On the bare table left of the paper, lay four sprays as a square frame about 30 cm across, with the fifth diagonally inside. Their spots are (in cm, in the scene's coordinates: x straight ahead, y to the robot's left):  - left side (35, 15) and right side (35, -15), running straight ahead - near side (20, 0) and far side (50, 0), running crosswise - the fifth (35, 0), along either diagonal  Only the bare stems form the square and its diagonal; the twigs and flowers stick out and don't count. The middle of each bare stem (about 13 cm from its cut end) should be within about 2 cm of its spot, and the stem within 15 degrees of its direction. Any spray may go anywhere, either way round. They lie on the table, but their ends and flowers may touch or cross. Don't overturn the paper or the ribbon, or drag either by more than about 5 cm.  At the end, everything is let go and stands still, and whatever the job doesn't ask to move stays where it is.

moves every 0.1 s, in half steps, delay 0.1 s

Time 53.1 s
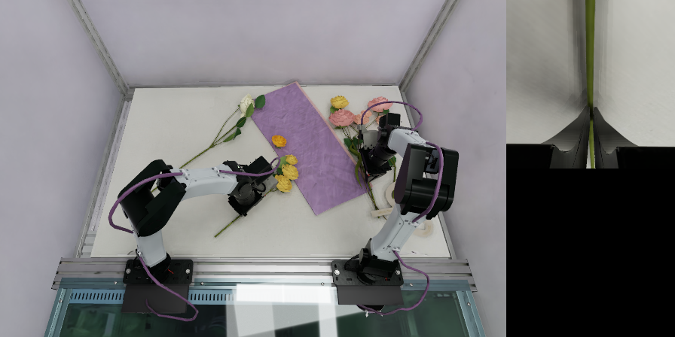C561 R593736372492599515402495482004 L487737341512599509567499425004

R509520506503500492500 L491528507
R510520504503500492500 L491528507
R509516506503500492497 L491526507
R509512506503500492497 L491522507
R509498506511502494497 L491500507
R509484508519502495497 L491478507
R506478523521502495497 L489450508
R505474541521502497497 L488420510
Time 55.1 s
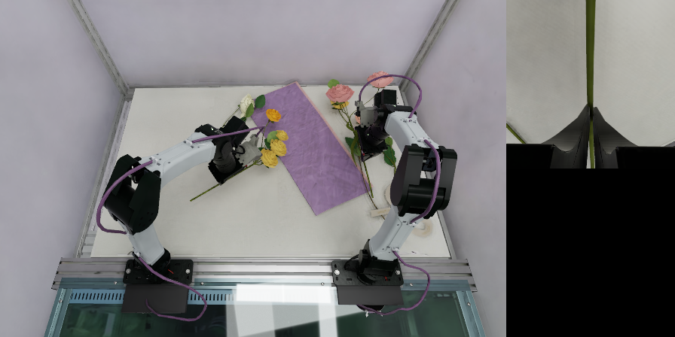C561 R583720384493597525401497485004 L469719364509599513554507416004

R438460470501526496497 L459490550498526498497
R439474464499532496497 L464488549499530496497
R426482455497534495497 L455486562499532496497
R435482461499528496497 L461486552499526496497
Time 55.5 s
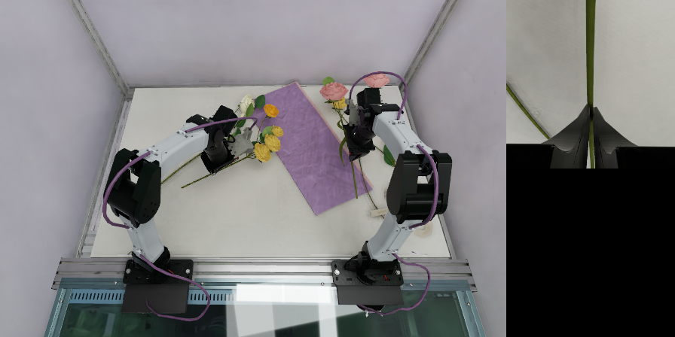C561 R572717381496597524400497494004 L462719373509599513546508412004

R437478465501530496497 L461488552499526496497
R441478466501534496497 L463490551499530496497
R431480462499536494497 L456488560499532496497
R441480464499528496497 L464488549501526494497
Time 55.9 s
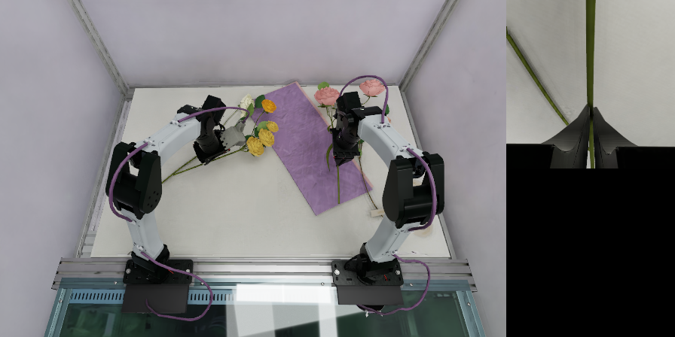C561 R563717377498597523400497502004 L456719381509599513540509409004

R441480464501530496497 L461488550501526494497
R443480464501534494497 L461488552499530494497
R433480463501536494497 L454488568501532494497
R446480469503528494497 L463490551499526494497
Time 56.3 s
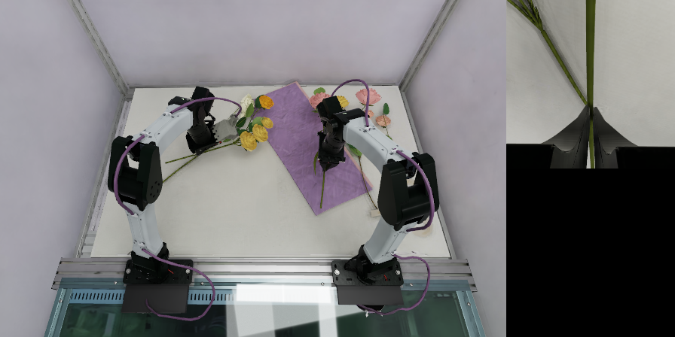C561 R552717372500598520401497512004 L449719390510598514531510406004

R455478476503528494497 L462490544499526496497
R464478484503528494497 L464488547499528494497
R456478485503528494497 L458488560499532494497
R463480490505520495497 L464490547499524494497
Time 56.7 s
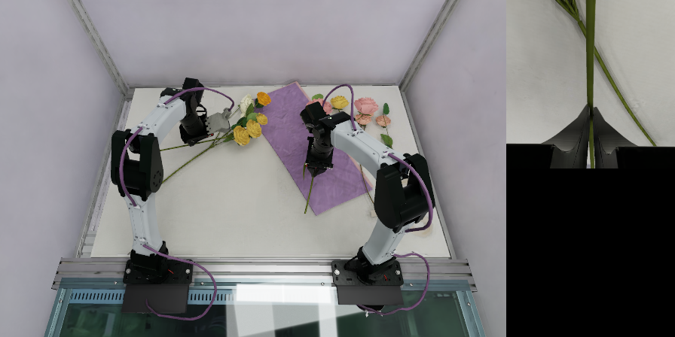C561 R543717367502598518402498521004 L443719399510598515523512403004

R469484491503518494497 L460492544499526494497
R481488493503518492497 L463492542497528493497
R479488494503518492497 L456490558499530492497
R482486497505514493497 L463492542499524492497
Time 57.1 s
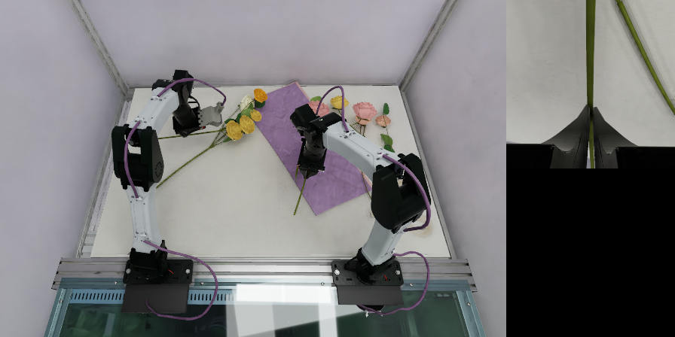C561 R537716365503598517404498528004 L435719411511598516513514402004

R490486500505512495497 L464512533497524493497
R501486504505508493497 L469528525495524493497
R503486507505508493497 L476538537497526491497
R505486507505506493497 L479548529497520491497
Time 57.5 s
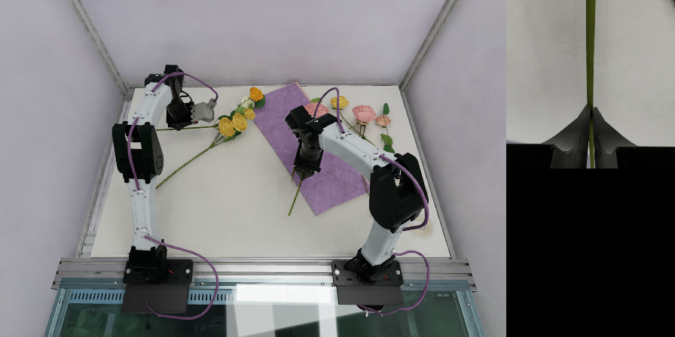C561 R535716364503599517405497530004 L429722416512598515507514401004

R503486507505506493497 L485544516499516492497
R505486505505504493497 L497534508502512490497
R505486505505504493497 L505528509504510490497
R505486505505504493497 L506526503502508490497
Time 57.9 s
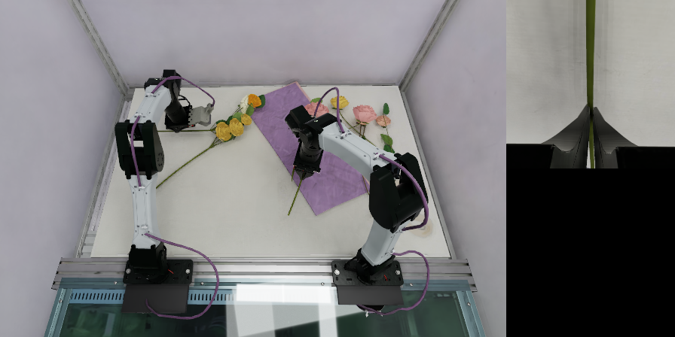C561 R535716365503599517405497531004 L426730419512598513502513401004

R505486507505504493497 L504524503502508490497
R505486505505504493497 L504526499500506490497
R503486507505504493497 L505526497499506492497
R505486507505504493497 L503526496499506492497
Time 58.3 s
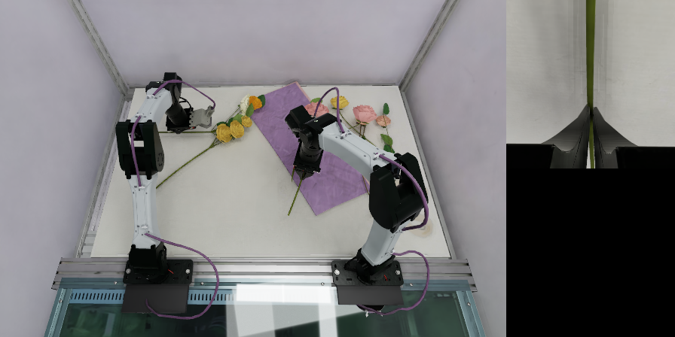C561 R535716365503599517405497531004 L426733420513598514501514401004

R505486507505504493497 L503526496499504492497
R505486505505504493497 L503524496497504491497
R505486505505504493497 L503518496497504491497
R505486505505504493497 L503512496497504491497
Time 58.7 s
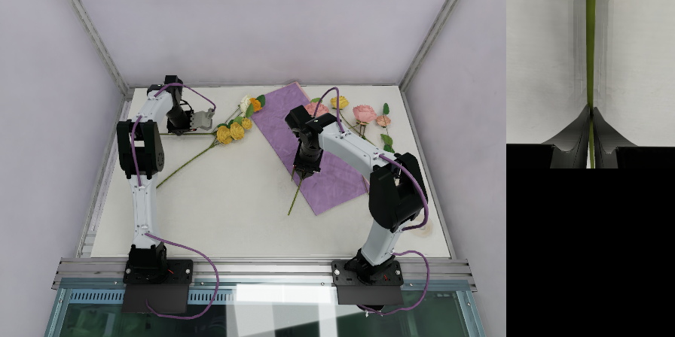C561 R535716365503599517405497531004 L426736420513598514501514401004

R505486505505504493497 L503508494499504492497
R505486505505504493497 L503504496499504492497
R503488505505504495497 L503504494499504492497
R502490502505502497497 L503500494499504492497
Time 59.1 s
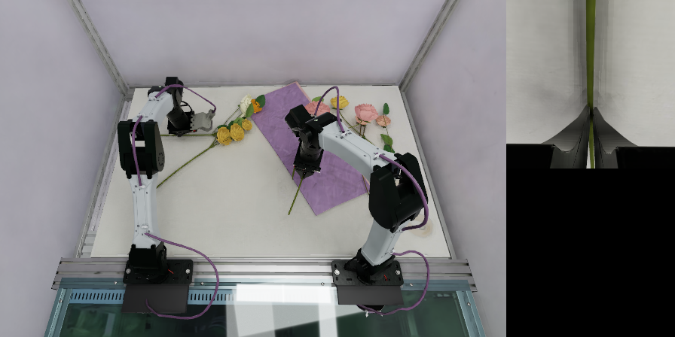C561 R536715365505598518405499532004 L426737420513598514501514401004

R500494500 L503498494499504492497
R500496500 L503498494497504491497
R500496500 L503498494497504491497
R498496500 L503498494497504491497
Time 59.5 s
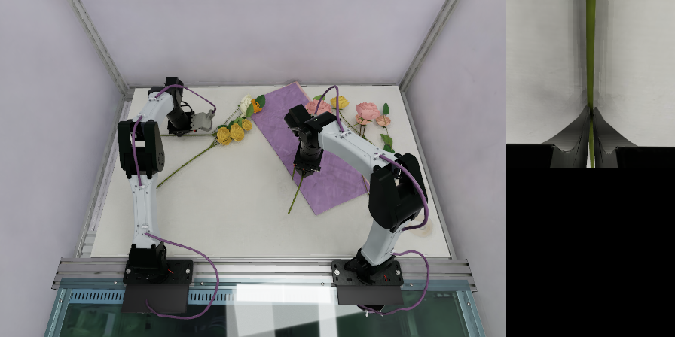C561 R536715365506598519405499532004 L426737420513598514501514401004

R498496500 L503498494497504491497
R498496500 L503498494497504491497
R498496500 L503498494497504491497
R498496500 L503498494499504492497
R498496500 L501496496499504494497
R500496500 L501496496
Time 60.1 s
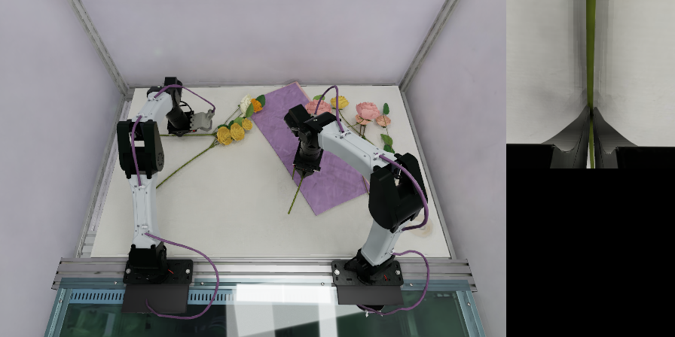C561 R536715365506598519405500532004 L426737420516598514500514401004

L503496496
L503496496
L503496496
L503496496
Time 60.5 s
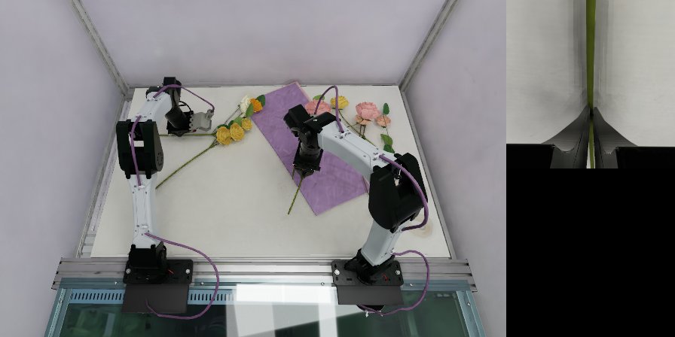C561 R536715365506598519405500532004 L426737420516598514499514401004

L503496496
L503496496
L503496496
L503496496
L503496496
R483500493500504500497 L503496496
R468504485500510500497 L501496496
R441508474500516500497 L501496496
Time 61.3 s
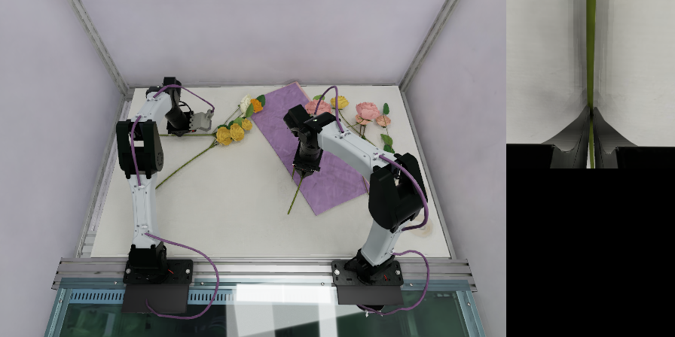C561 R534715365506598519406500533004 L426737420516598514499514401004

R424514467500522500497 L501496496
R426518470500526500497 L503496496
R426528470496530497497 L503498496
R428536468494534497497 L501496496
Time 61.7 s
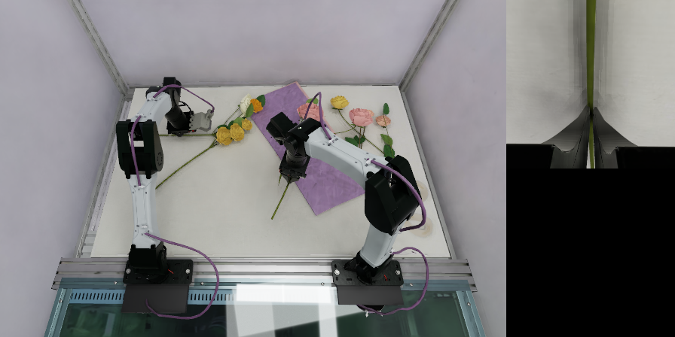C561 R522714359506598521408497540004 L426737420516598514499514401004

R424536467495534495497 L501498496
R421536465495534495497 L503496496500500500525
R421534463497536495497 L501496496500500500525
R423534463497536495497 L501498496498498500522
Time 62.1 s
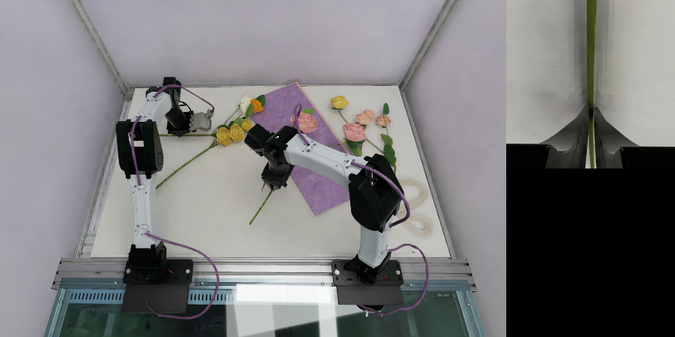C561 R510717355507598519413497549004 L426737421517598514499515401016

R427542462495536495497 L501484492
R429546462495536493497 L500466490
R435550465495534493497 L499452494
R454566472495528493497 L505432493
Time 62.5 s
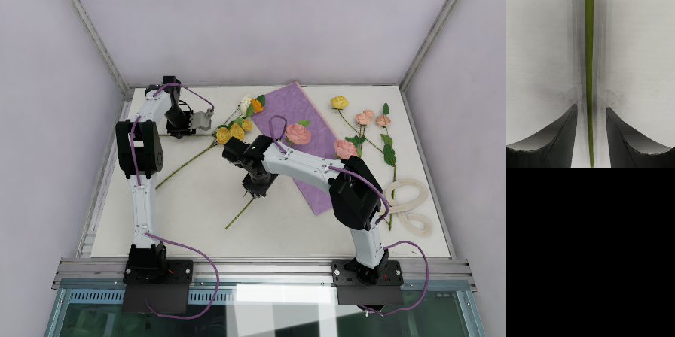C561 R497720349509598518421496561004 L426735420517598513498513401028

R471578479495522491497 L510414486500494500500
R488578488495518491497 L513412482500494500500
R495582495497512493497 L530418464502488500500
R499584496497508495497 L547424449504482501500
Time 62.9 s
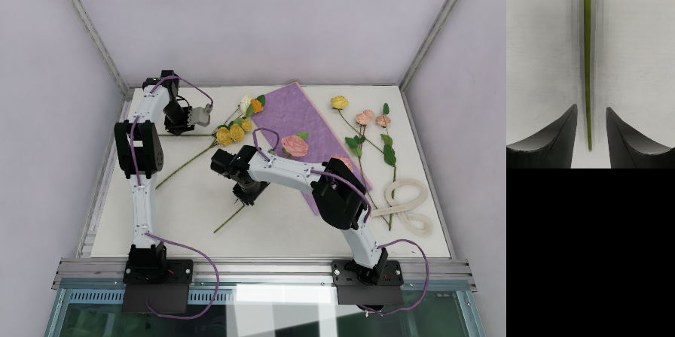C561 R490728346512598516427497569004 L426729418517598510500510401028

R505570495497504495519 L558434432504478501500
R507556493495502493519 L568446434506476501500
R507520493495500493517 L564460442508474503506
R510490491495500493500 L557470447510472504506
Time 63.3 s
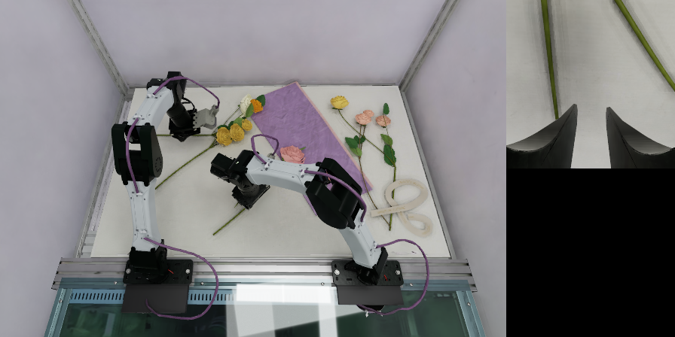C561 R490732347511598517428496570020 L435723406517598506506506400028

R521462493495498491500 L546474455510472504506
R529438495495496493500 L539472462512472504500
R537424496495494493500 L533470471513474504500
R566436503495488493500 L531472473513476506500
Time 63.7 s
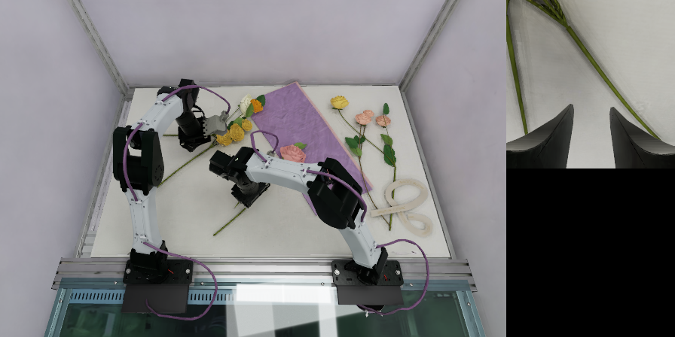C561 R490727346512598516428497570021 L443723397517598505515503401034

R587452510497480495500 L531474473511478506500
R609476516495476493500 L533474471512478504500
R594498509493478491500 L523476482512482504500
R581508511495474493500 L522476479512482504500
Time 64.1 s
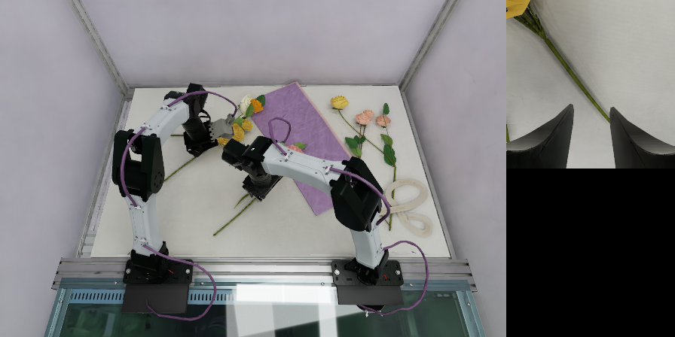C561 R503717349511598517424498565021 L449722390516599506522502403034

R579514513497470495500 L524476478512482504500
R593516513497468495500 L527480470512480504500
R576508517498474498500 L524478476512484504500
R574504520500474502500 L526478478512482504505
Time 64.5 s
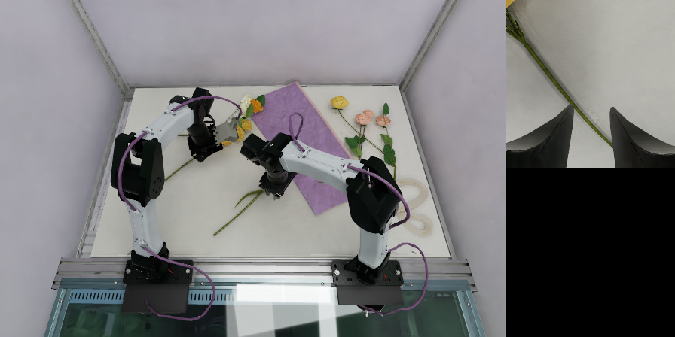C561 R513718350512598516419500558021 L452721385515599505527501404034

R574508516498470500500 L526478480512482504505
R589514515496468499500 L529482470512480504500
R573510512496474499500 L522482477512484504500
R569510511496472501500 L524480476512482502500
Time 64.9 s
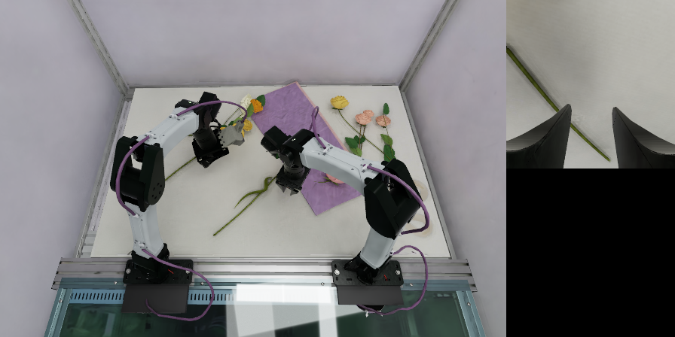C561 R528717354511598518413500550021 L457721379514599505532500405039

R569510509494468501500 L524478478512482502500
R582514509494466501500 L529482470512480502500
R568512507494472501500 L522482479512482502500
R567512509493470503500 L526482478512482502500
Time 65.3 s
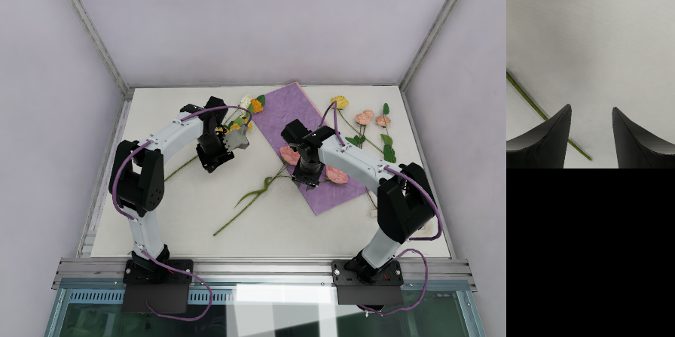C561 R539717357510598519409501542021 L462720374513599505537500407039

R567510509493466503500 L526484478512482502500
R579514511493464505500 L529484470512480502500
R566514507493472503500 L522484477512484502500
R564512506495468505500 L526484478512482500505
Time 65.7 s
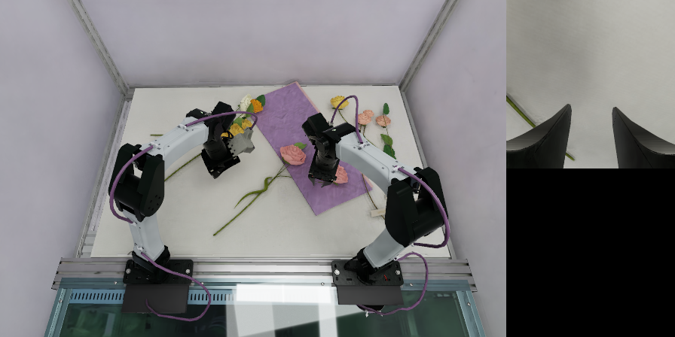C561 R549716359508598519406501534021 L465720370513599505541499409039

R563512508495466505500 L526484478512482500505
R577514511495464505500 L529486470512480502500
R563514508495470505500 L524486478512482502500
R562514508495468505500 L526486476512482500500
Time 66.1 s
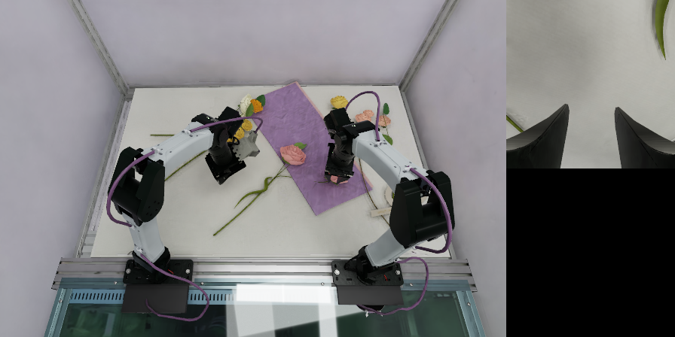C561 R561716362506598518403501524021 L469719365512599505546499411043

R562514508495466505500 L526486476512480500500
R575514512497464506500 L529488470512480500500
R561512512497470506500 L523486482512482500500
R560516516497468506500 L526486478512482500500
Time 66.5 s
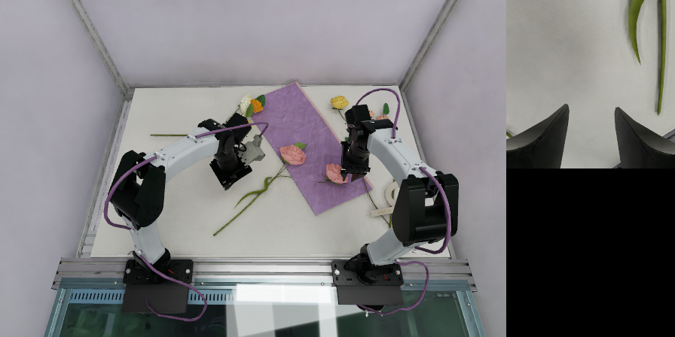C561 R573716363504598517401502515021 L474719359511599505550498413043

R562518520499466506500 L526486476512480500500
R573520526499464508500 L531488469512480500500
R559520526499470506500 L524488478512482498500
R546540528499470506500 L530490468512480498505
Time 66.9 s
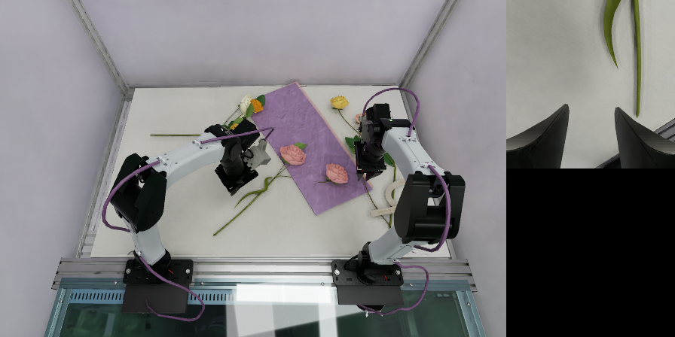C561 R586717364503599516400502504021 L479718353511599504554498416043

R538560527501472508500 L534490465512478498505
R528562525501476508500 L533492469512478498500
R521566518501484508500 L535506471513480496500
R505562507499486508500 L528518478511480496500
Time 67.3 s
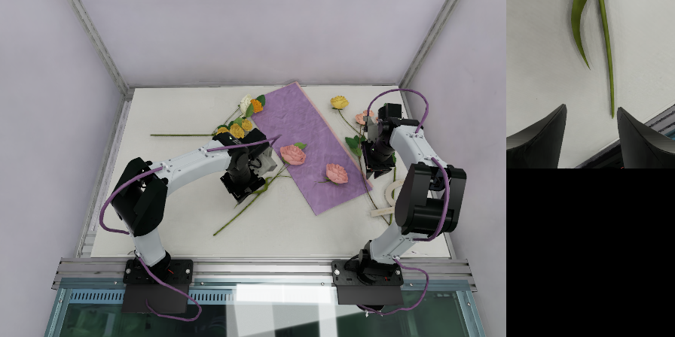C561 R592721367502599517400503496021 L484718346511599504559497419048

R493560503499488508500 L523524484513480496500
R491556503498490510500 L522520491513482496500
R491548503498492510500 L520514501515486496500
R492540501498494510500 L515514507515490496500
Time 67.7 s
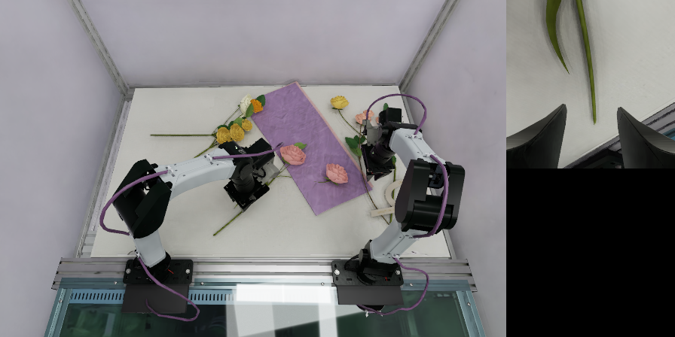C561 R592725368502598518400503493021 L486722342510599504563496423048

R492532501496494510500 L510518512515492496500
R490530498496496510500 L504522513514492498500
R490530496494496509500 L504522513512492500500
R490530496496496510500 L506522513512494500500
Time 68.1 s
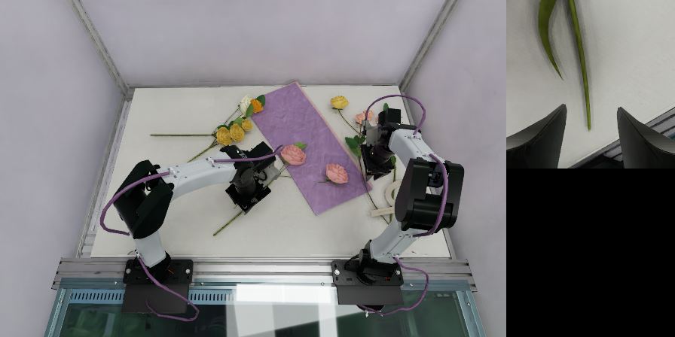C561 R592726368502598518400503492021 L487724342511599505565496424048

R490530496496496510500 L506522513512494500500
R490528496496496510500 L502524511512494500500
R489528494494496509500 L500522510512494502500
R489530494494496509500 L502516511510496502500
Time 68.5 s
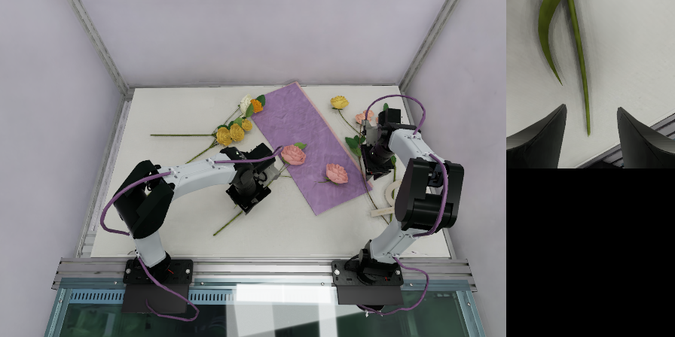C561 R592726369502598519400503492021 L487726342512599506565496424048

R489530494494496509500 L504512511512496502500
R491528494494496509500 L502510511510496502500
R491530494494496509500 L502510511510496502500
R491530494494496509500 L502510511510496502500
R491528494494496509500 L502512511510496502500
R491528494494496509500 L502510511510496502500
R491528494494496509500 L502510511510496502500
R491528494494496509500 L500510510510496504500
R491528494494496509500 L500510510510496504500
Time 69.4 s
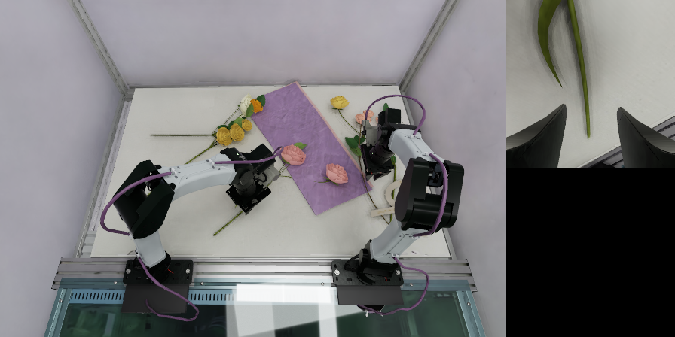C561 R592726369501598518400503492021 L488726342513599506565496424048

R491526494497496508500 L500510510510496504500
R495518495499496506500 L500512510510496504500
R498508498 L500510510510496502500
L501510508508496501500
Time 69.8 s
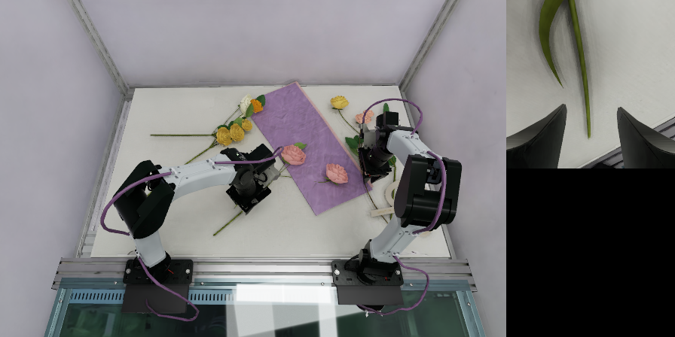C561 R591730368498599516400499490021 L488726343512599507565498424048

L501510506508496501500
L499508506508496501500
L499508506508496503500
L499508506506496503500
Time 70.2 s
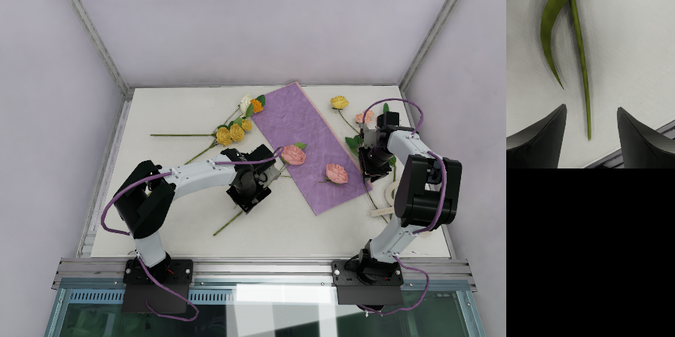C561 R591730368497599517401499490021 L488726343512599508566498425048

L499508504506498501500
L499508504506498501500
L501508504506498501500
L501506506506498501500
L501506504506498501500
L501506506506498501500
R500508500 L509520520506492501479
R500518500 L518534535506486501479
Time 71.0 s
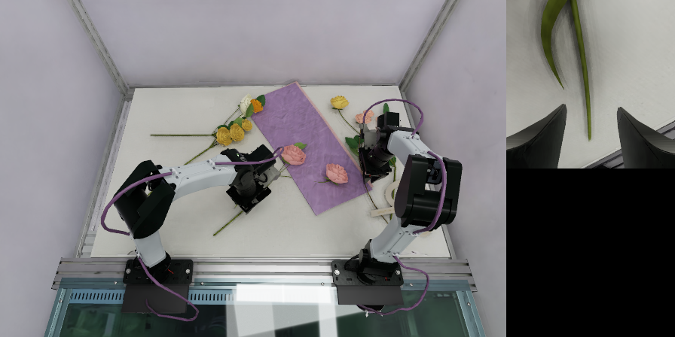C561 R591730368497599517401499490021 L488727343512599508566498425043

R500528500 L520550540506486501484
R500534502 L522552538508488499500
R499536504 L520542538511490496500
R501534506 L518536535513490494500
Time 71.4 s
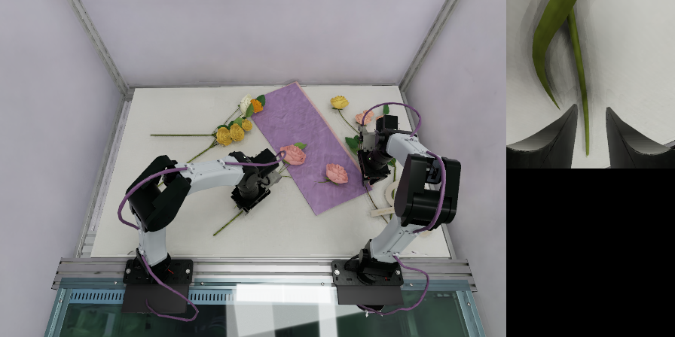C561 R591733367497599517401499490021 L489735344509599505568498426027

R501528506 L512532528513492496500
R501524508 L505534521511492498500
R501520506 L499530516508494499500
R501520506 L497532516508494499500
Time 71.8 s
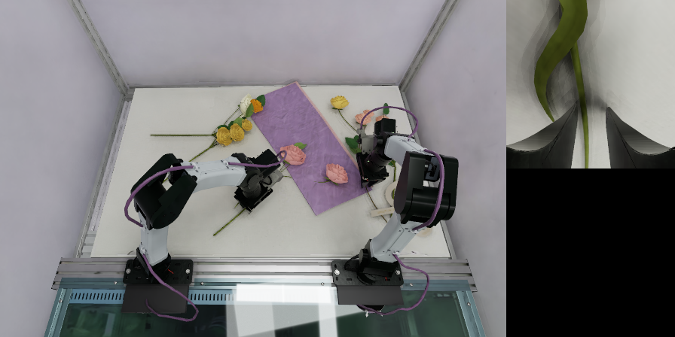C561 R591736367497599516401499490021 L491737346511599508569498427027

R499520506500500500479 L498532514508494499473
R501520506500500500479 L498530514508494499473
R499520504500500500486 L500530512507496497483
R499520504 L496530513508496501500
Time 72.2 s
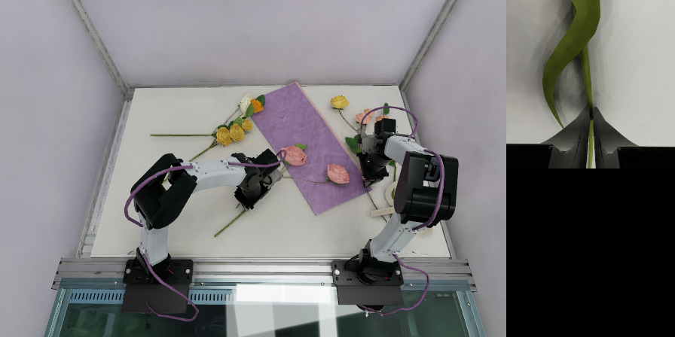C561 R591736367497599517401499490004 L491738346511599508569498428004

R499520504 L496528513508496501500
R499518504 L496528512506496501500
R499516504 L496526512506496501497
R499512504 L496522512506496501497
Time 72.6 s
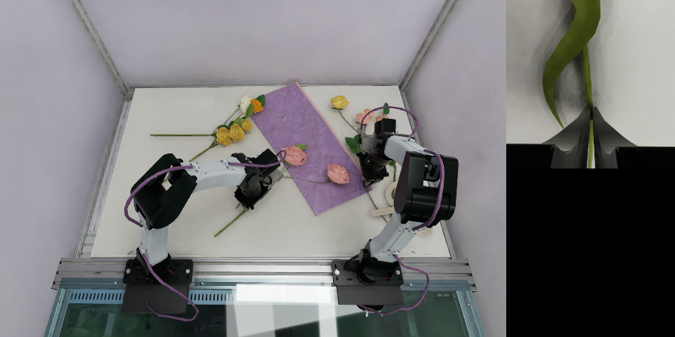C561 R591736367497599517401499490004 L491738346511599508569498428004

R499498504506500501497 L496498512506496501497
R499482506514500500497 L496474512508496501497
R493478505516510501497 L494446513508496501497
R487476506516518501497 L490416514506496501497
R482476509516526503497 L491390519508494499497
R484480512514524502497 L495400519511494496497
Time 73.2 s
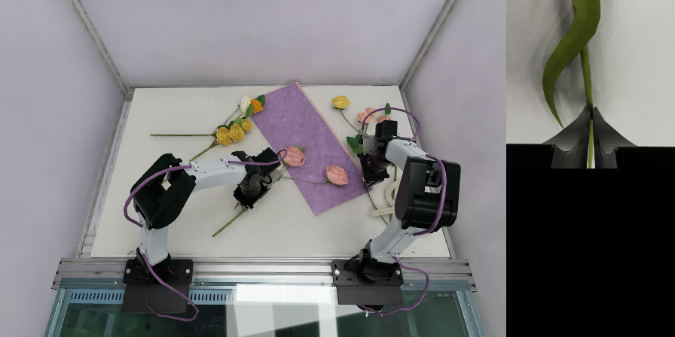C561 R591735366498598521400499493004 L490734346509599506570498428004

R482482511510528500497 L468412523511490496497
R476484512510532500497 L439428524508486499497
R472484512509538497497 L418432529506482501497
R480484509509532497497 L435444524506486501497
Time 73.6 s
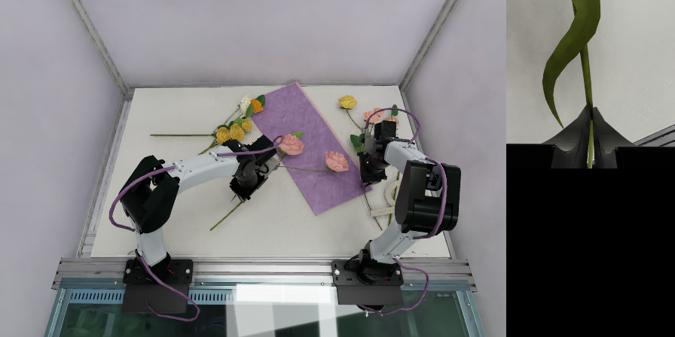C561 R587734367498597524400497506004 L485722350510599509575498433004

R486474510507532495497 L432460521506488501497
R488466510507532495497 L426476520506488501497
R484460510507532495497 L409484526506486501497
R487462508507526495497 L419486521506488501497
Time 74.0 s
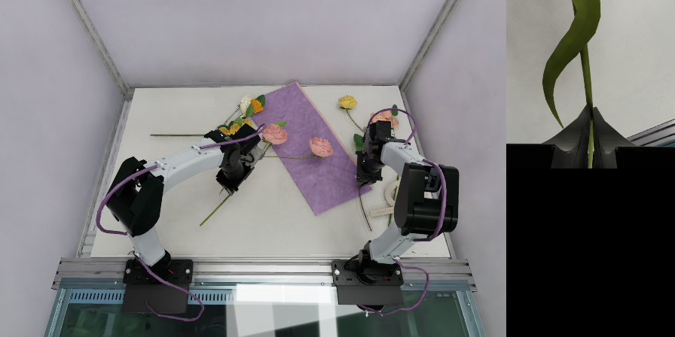C561 R585733367501597525401497517004 L477719353509599510579499439004

R486438512507520495497 L423486522506488501497
R485416516505516493497 L425486522506490501497
R481394519505512493497 L411490524506486501497
R483404515507510493497 L424488520506488501497
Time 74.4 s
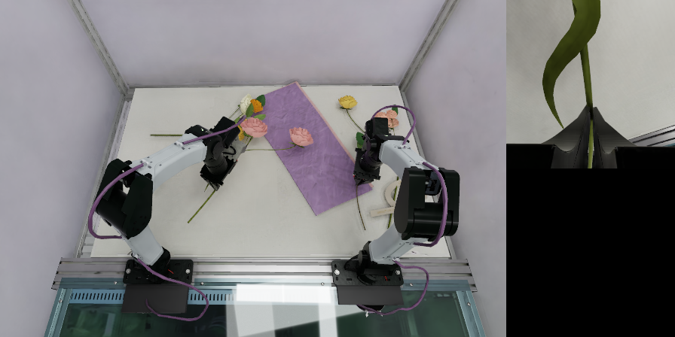C561 R582728367503597525403497524004 L465719357507599511584499447004

R465426502503512494497 L426488518506490499497
R445448489497516495497 L428488521506492499497
R425456488494518497497 L413490522506488499497
R440460496497518495497 L426490520506488501497
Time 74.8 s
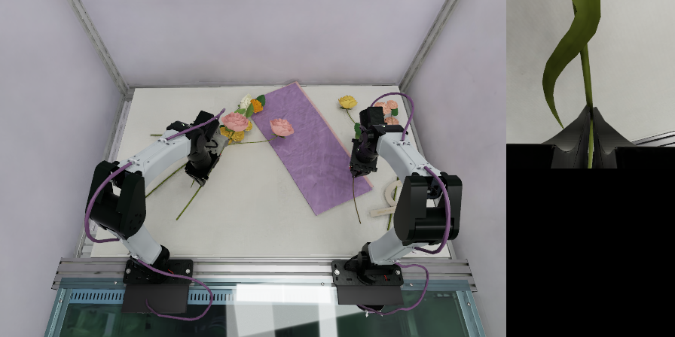C561 R576719368504597526403497526004 L454718361506599511589499454004

R441468498499524496497 L428490519506490501497
R438478498497528495497 L430490519506492499497
R424486496497528495497 L417490523506488499497
R436490498497524495497 L428490521506490501497
